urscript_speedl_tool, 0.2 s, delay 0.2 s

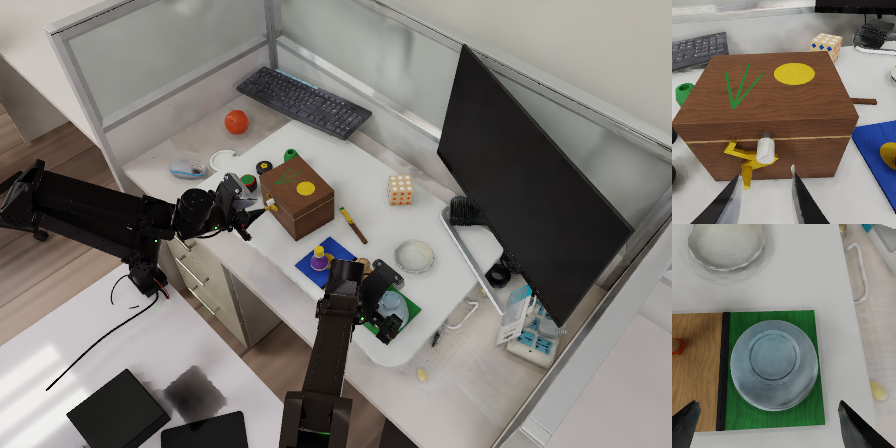R 91 986 530, 47 77 44, 68 0 -73, 86. L -185 957 780, 75 34 56, 60 0 -80, 33. Camera 1063, 0 79 61, 100 0 0

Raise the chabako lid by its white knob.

speedl(in_tool([0.000, 0.000, 0.000, 0.00, 0.00, 0.00]), a=5) # right
rq_move(0) # right
speedl(in_tool([0.002, -0.001, -0.001, 0.00, 0.00, 0.00]), a=5) # left
rq_move(156) # left
